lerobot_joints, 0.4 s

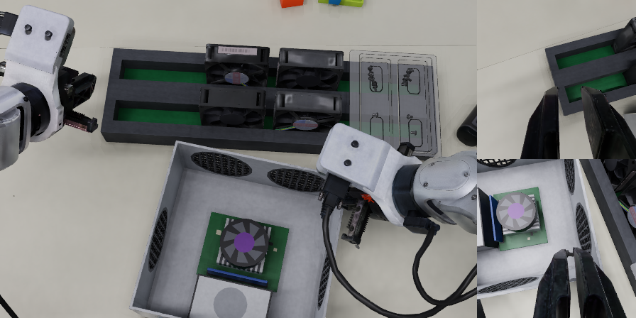R joints -61 -60 37 -26 61 68 24, 276 -55 124, 21 58 -79, 94 -35 0, 6. L joints -56 66 -18 5 -76 70 4, 385 219 154, 69 -23 -69, -31 -95 1, 17. Camera 89 35 721, 34 1 -94, 4 -100 0
{"right_j1.pos": -60.5, "right_j2.pos": -60.3, "right_j3.pos": 36.8, "right_j4.pos": -26.1, "right_j5.pos": 61.3, "right_j6.pos": 67.9, "right_j7.pos": 23.8, "right_grip.pos": 7, "left_j1.pos": -55.9, "left_j2.pos": 66.3, "left_j3.pos": -17.7, "left_j4.pos": 4.9, "left_j5.pos": -75.9, "left_j6.pos": 69.8, "left_j7.pos": 3.8, "left_grip.pos": 21}

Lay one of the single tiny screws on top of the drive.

{"right_j1.pos": -67.1, "right_j2.pos": -49.6, "right_j3.pos": 39.1, "right_j4.pos": -31.1, "right_j5.pos": 67.7, "right_j6.pos": 80.3, "right_j7.pos": 16.2, "right_grip.pos": 0, "left_j1.pos": -55.9, "left_j2.pos": 66.3, "left_j3.pos": -17.7, "left_j4.pos": 4.9, "left_j5.pos": -75.9, "left_j6.pos": 69.8, "left_j7.pos": 3.8, "left_grip.pos": 22}
